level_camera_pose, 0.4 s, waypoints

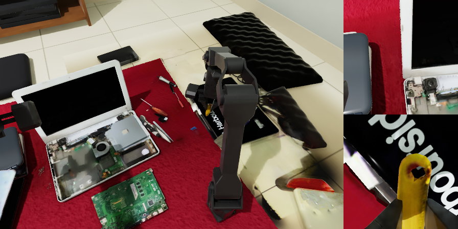R 144 652 579, 0 100 -1, 95 -1 -32, 11. L -414 424 333, -31 65 69, 91 1 41, 86. Camera 707, 0 77 64, 100 0 0
R536663395500600499595499468011 L397606333469565569591501541086

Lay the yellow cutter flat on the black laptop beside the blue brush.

R558663390500600499566499425006
